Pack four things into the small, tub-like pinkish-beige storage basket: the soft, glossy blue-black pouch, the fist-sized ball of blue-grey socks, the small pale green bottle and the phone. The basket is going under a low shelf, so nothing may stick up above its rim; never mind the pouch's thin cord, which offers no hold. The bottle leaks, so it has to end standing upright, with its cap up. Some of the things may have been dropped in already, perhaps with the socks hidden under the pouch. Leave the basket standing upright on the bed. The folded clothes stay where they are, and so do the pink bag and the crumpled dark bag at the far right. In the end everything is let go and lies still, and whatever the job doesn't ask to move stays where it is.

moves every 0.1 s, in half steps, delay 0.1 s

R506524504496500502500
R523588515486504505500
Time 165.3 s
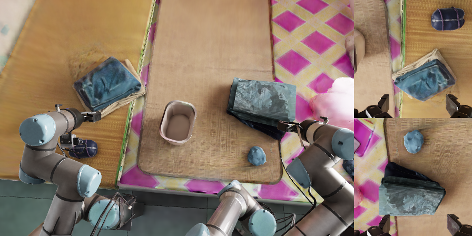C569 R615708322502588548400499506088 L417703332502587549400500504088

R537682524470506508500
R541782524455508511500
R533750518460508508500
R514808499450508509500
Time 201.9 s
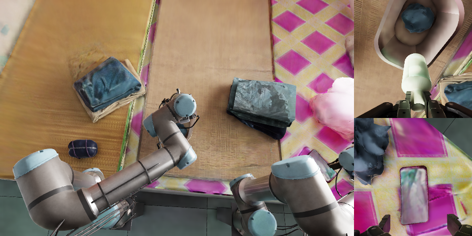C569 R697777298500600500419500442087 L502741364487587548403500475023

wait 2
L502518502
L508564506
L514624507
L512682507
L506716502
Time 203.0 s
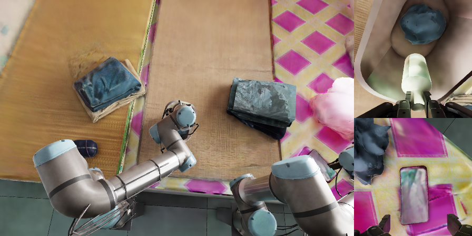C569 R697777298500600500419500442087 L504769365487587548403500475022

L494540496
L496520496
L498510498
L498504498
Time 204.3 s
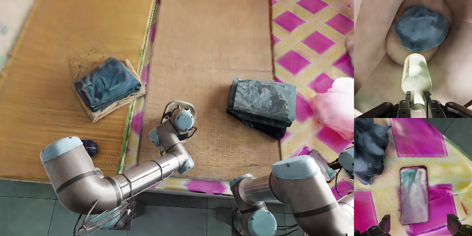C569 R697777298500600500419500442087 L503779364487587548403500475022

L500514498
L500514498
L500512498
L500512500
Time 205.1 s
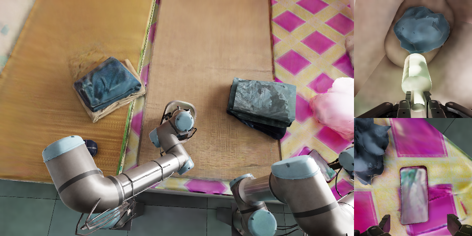C569 R697777298500600500419500442087 L503782364487587548403500475022

L500510500
L500510500
L500510500
L500510500
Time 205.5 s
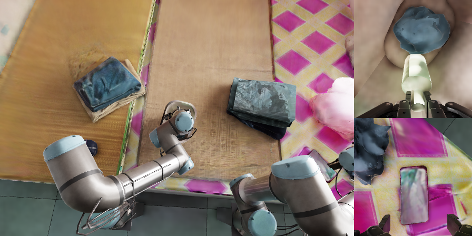C569 R697777298500600500419500442087 L503783364487587548403500475022

L500512500
L500510500
L500508500
L500504500
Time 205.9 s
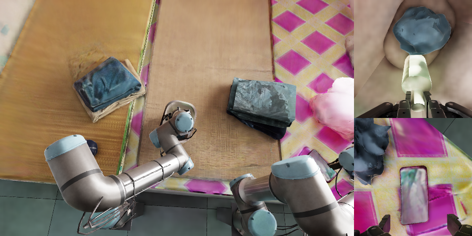C569 R697777298500600500419500442087 L503783364487587548403500475022

hold
hold
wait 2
L500500500500498500520
L500498500500498500520
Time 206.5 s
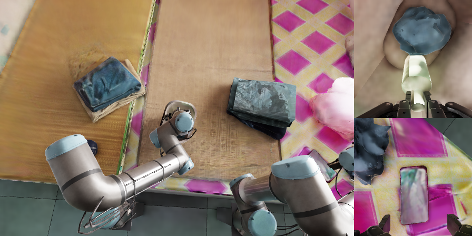C569 R697777298500600500419500442087 L503784364487587548403500475022

L500498500500498500520
L500496500500500500520
L502486500500500500513
L502474500
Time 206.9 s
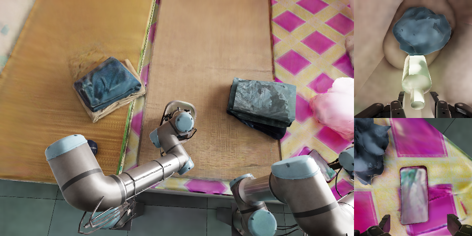C569 R697777298500600500419500442087 L502784364487587548403500474042

L502476500
L500480500
L500486500
L500492500
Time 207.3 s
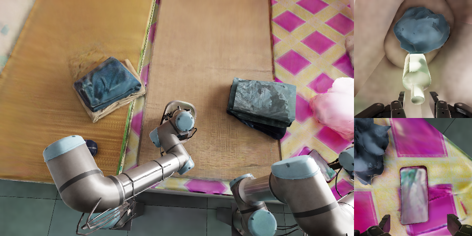C569 R697777298500600500419500442087 L503782364487587548403499474042

L500494500
hold
hold
hold
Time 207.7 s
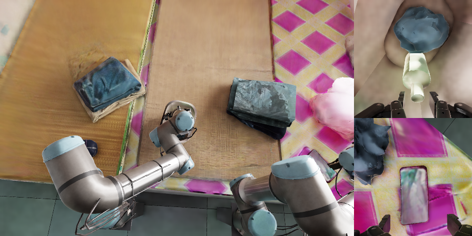C569 R697777298500600500419500442087 L503781364487587548403500474042

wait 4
L502466502
L502400502
L500364500
L498378500
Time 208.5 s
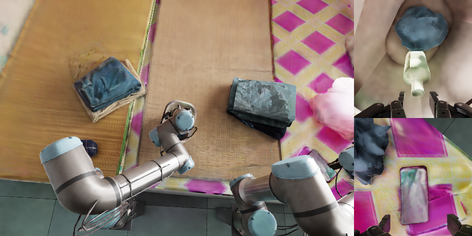C569 R697777298500600500419500442087 L503777364487587548403500474042

L498412498
L498448498
L498474498
L498488500
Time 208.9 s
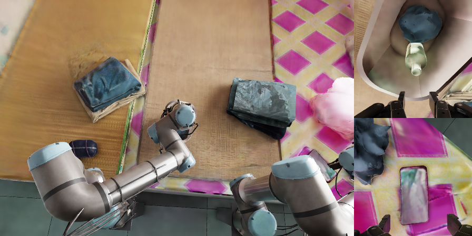C569 R697777298500600500419500442087 L503765364487587548403500474042

L500496500
hold
hold
hold
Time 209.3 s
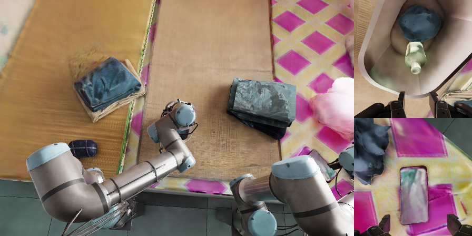C569 R697777298500600500419500442087 L503763364487587548403500474042

hold
L488504503500498500500
L457508511496492498500
L407516523494480498500
L346526531488468495500
L284534534484454493500
L227544526479442489500
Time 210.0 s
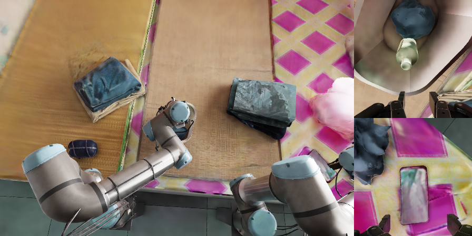C569 R697777298500600500419500442087 L493765366485588545405500467042

L275536517483452491500
L242540499481444487500
L216544476479436485500
L268536473483448487500
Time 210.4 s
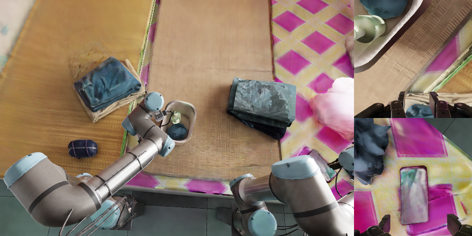C569 R697777298500600500419500442087 L464769369480592534415501447042

L237540449481438483500
L221544418481430479500
L275536427483442483500
L258540398483434479500
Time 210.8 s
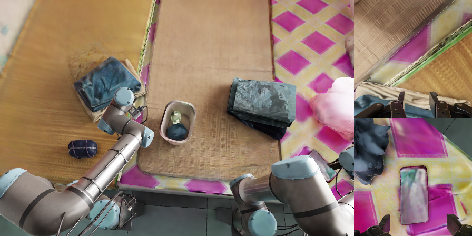C569 R697777298500600500419500442087 L432774364479595521431501427042

L256540372485428477500
L309532391487442481500
L306534367489436477500
L317534350489434477500
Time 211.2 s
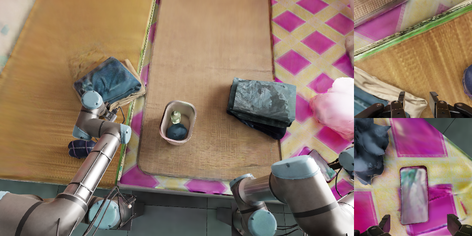C569 R697777298500600500419500442087 L404778352483598510453501412042

L322536334491430475500
L336534329493430474500
L362530338495434474500
L396524360497446478500
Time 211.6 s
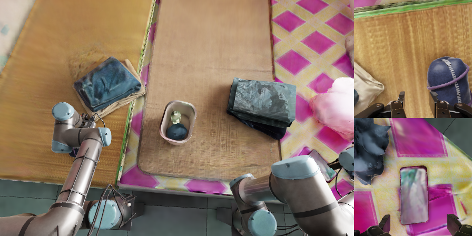C569 R697777298500600500419500442087 L383782334492600502480501402042

L428518394497460484500
L456512430497474490500
L476508459498484494500
L489504477500492496500
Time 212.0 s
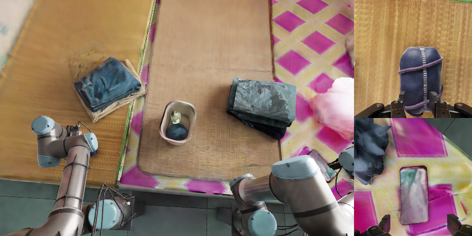C569 R697777298500600500419500442087 L373785320499600500498500400042

L495502488
L498502492
L500502496
hold
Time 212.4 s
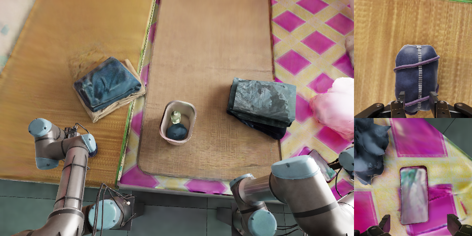C569 R697777298500600500419500442087 L372785318500600500501500400042

hold
hold
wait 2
L500500500500500502540
L500500500500500502540
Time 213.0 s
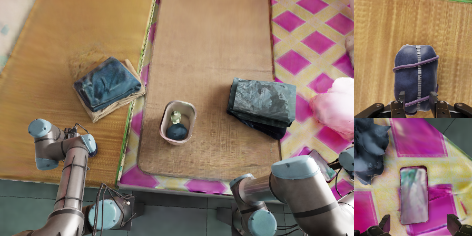C569 R697777298500600500419500442087 L372785318500600500501500400042

L500500500498500502540
L500500500498500500540
L500500500498500500530
L500500500500500500515
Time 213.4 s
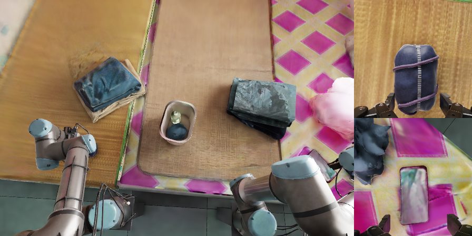C569 R697777298500600500419500442087 L372785318500600500501500400077

L500500502500500500506
L500500502500500500506
hold
hold
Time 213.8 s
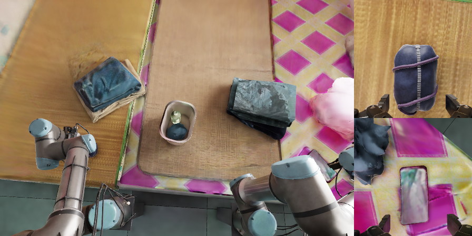C569 R697777298500600500419500442087 L372785318500600500501500400087

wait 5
L506510500
L512520499
L518530499500502500500
L518530499
L520532499500504500500
L520534499
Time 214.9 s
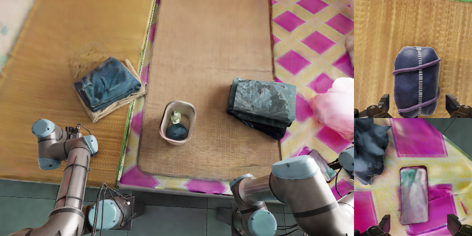C569 R697777298500600500419500442087 L373787318500600500501500400087

L520536499
L518534499
L514534499500502500500
L510532497
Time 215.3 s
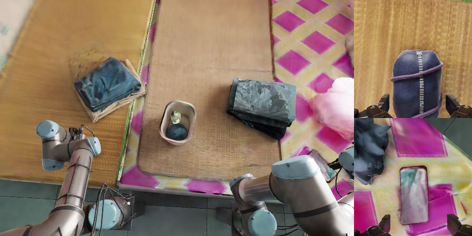C569 R697777298500600500419500442087 L375792319500600500499500400087

L508530498
L506528498
L506526498
L504524498
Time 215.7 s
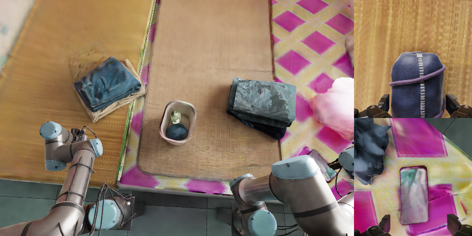C569 R697777298500600500419500442087 L376795319500600500499500400087

L504522498
L502520498
L502518498
L502516498
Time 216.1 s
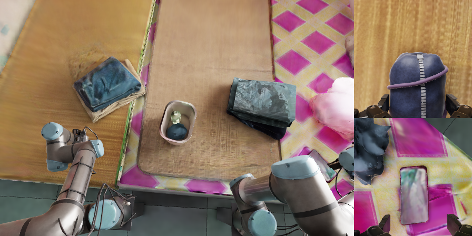C569 R697777298500600500419500442087 L377797319500600500499500400087

L500516498
L500514498
L500514498
L500512498
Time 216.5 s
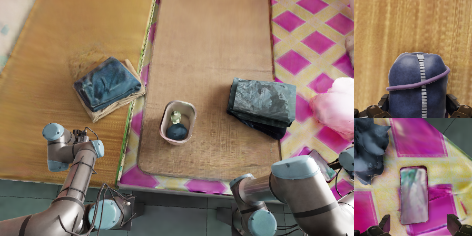C569 R697777298500600500419500442087 L377799319500600500499500400087

L500512498
L500510498
L500510498
L500510498
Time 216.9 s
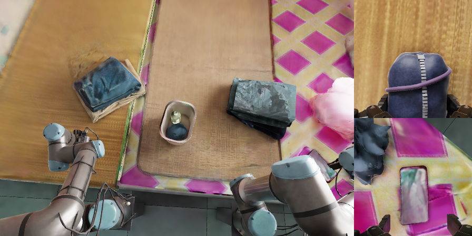C569 R697777298500600500419500442087 L377800319500600500499500400087

L500510498
L500510496
L502510496
L502510496
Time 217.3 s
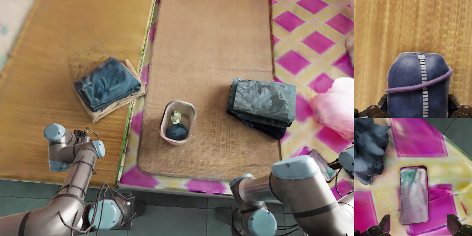C569 R697777298500600500419500442087 L377801319500600500499500400087

L500510498
L500510498
L500508498
L500506498
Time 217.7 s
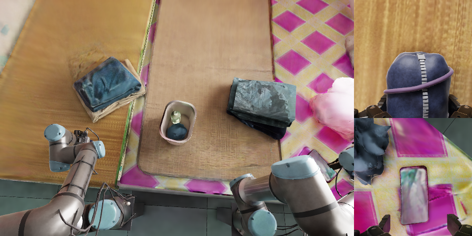C569 R697777298500600500419500442087 L377802319500600500499500400088

L500504498
hold
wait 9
L500500498500502500460
L500500498500502500460
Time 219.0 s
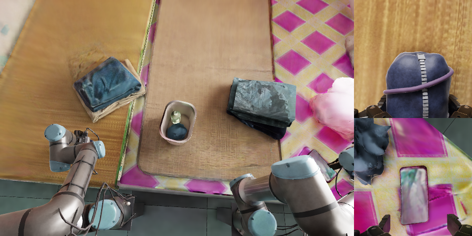C569 R697777298500600500419500442087 L377803319500600500499500400088

L500500498500502500460
L500500498
L500500498498500500460
L500500498498500500460
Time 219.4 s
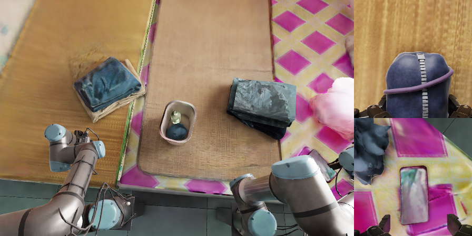C569 R697777298500600500419500442087 L377803319500600500498500400086

L500500498498500500460
hold
hold
hold
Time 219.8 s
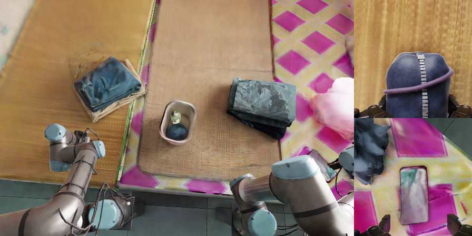C569 R697777298500600500419500442087 L377803318500600500498500400086

hold
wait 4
L500488502
L500454506
L498408508
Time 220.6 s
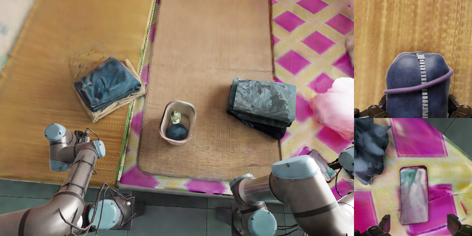C569 R697777298500600500419500442087 L377802318500600499498499400086

L498366508
L500346502
L502360498
L502396496
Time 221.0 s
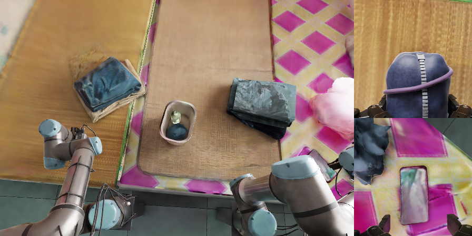C569 R697777298500600500419500442087 L377790319500600499498499400086

L502434496
L500462498
L500480500
L500488502
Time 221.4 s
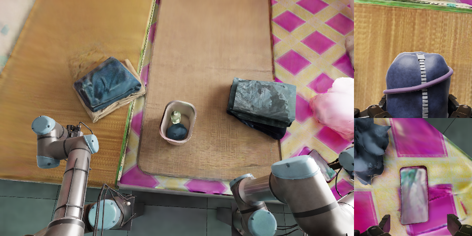C569 R697777298500600500419500442087 L377780318500600499498499400086

L500494502
L500496502
hold
hold
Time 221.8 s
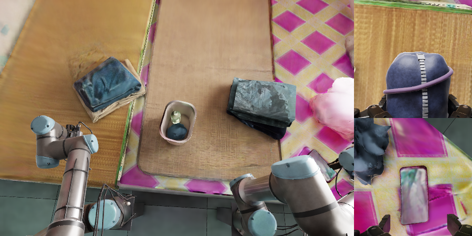C569 R697777298500600500419500442087 L377779318500600499498499400086

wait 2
L504500504500502500490
L515498517500512500490
L534492536500528500490
L559486559500550500490
L589480581500570500490
L620476599500590500490
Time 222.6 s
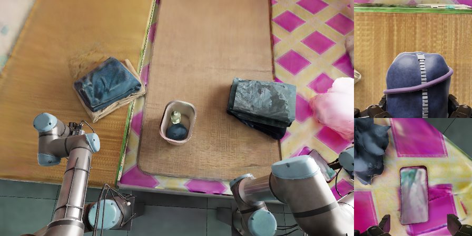C569 R697777298500600500419500442087 L380778322499600500488500401086

L651470614498608500490
L683468620498624500490
L713464622498638500490
L741462614498648500490
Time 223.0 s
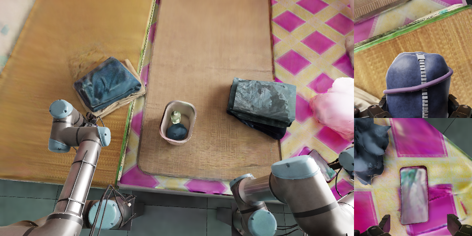C569 R697777298500600500419500442087 L397774336499600500448500415086

L693470583498616500490
L710470572498620500490
L730470557498626500490
L761466547500638500490
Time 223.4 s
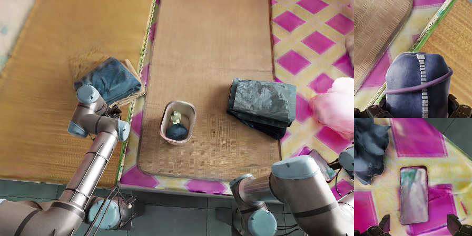C569 R697777298500600500419500442087 L422770348500600500411500454086

L712474532500612500490
L727474515500616500490
L734474499500620500490
L753472483498628500490
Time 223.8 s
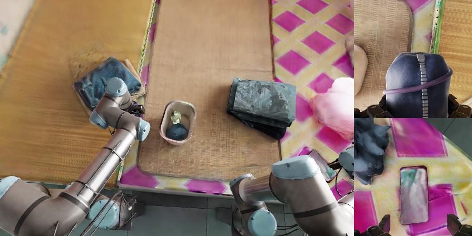C569 R697777298500600500419500442087 L450766352500600501400500504086

L701478480498600500490
L701480468498600502490
L692480457500596502490
L689482449500596502490
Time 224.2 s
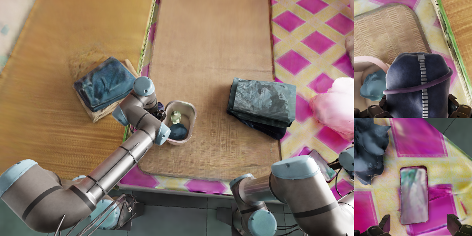C569 R697777298500600500419500442087 L477763351500600500412500548086

L677482444500590500490
L649486447500576500490
L612490458500556500490
L572496470498536502490
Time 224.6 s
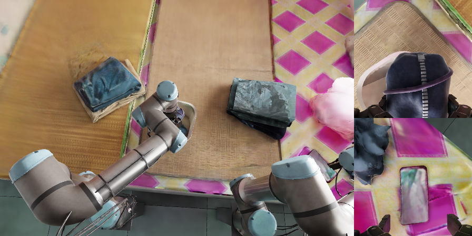C569 R697777298500600500419500442087 L498761345500600500436500577086

L541498482498522502490
L521500489498512502490
L510502493
L504502496
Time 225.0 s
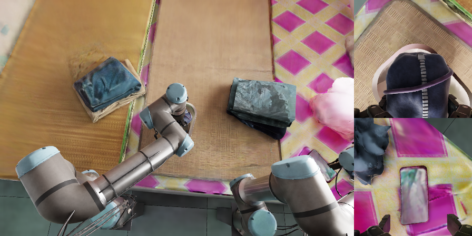C569 R697777298500600500419500442087 L505760342500600500446500584086

L502502498
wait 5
L502534504
L506608506
L504678506
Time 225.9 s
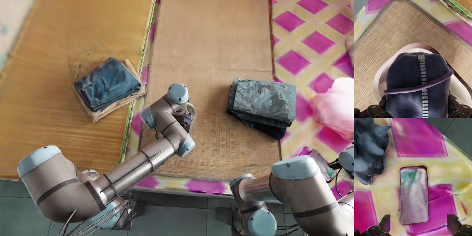C569 R697777298500600500419500442087 L505761342500600500447500585085

L498696502
L496658498
L494604496
L494558496
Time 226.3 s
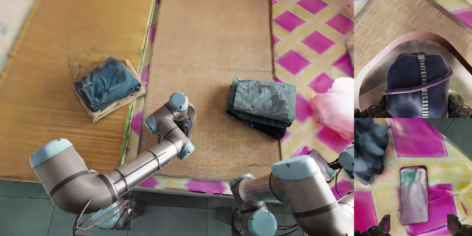C569 R697777298500600500419500442087 L506781342500600500447500585085

L496530498
L496514500
L496508500
L496504500
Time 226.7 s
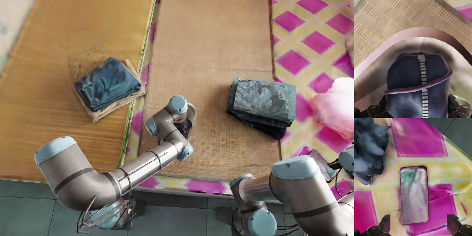C569 R697777298500600500419500442087 L506786342500600500447500585085

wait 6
L502502500
L502504500
L502508500
L502510500
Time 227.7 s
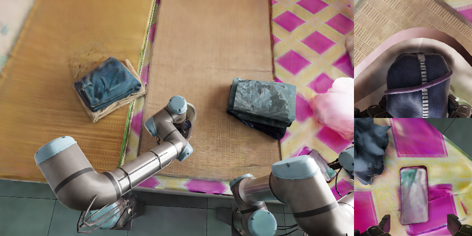C569 R697777298500600500419500442087 L505787342500600500447500585085

L502514500
L502514500
L502514500
L502512500
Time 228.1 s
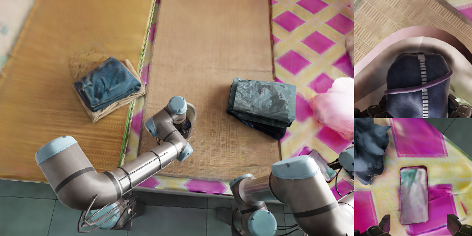C569 R697777298500600500419500442087 L505788342500600500447500585085

L500512500
L500512500
L500512498
L500512498
